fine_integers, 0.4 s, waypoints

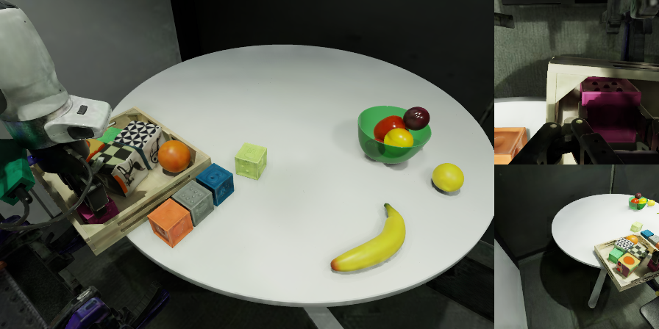R 312 47 56, 0 1 -100, 4 100 1, 48. Camera 202 -407 492, 57 45 -69, 60 -80 -3
31222,4700,5620,-696,-31378,-101,4819

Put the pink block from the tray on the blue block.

30368,4207,9367,-699,-31430,-1,841
